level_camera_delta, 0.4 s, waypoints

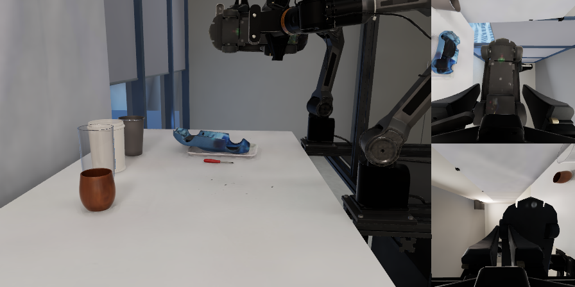R 44 -116 1048, -39 -3 -92, -2 100 -2, 17. L 129 -73 959, -29 4 95, 2 -100 5, 89. Camera 321, 0 23 97, 100 0 0

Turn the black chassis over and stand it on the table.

R500500500500500500483 L490504545501519500490
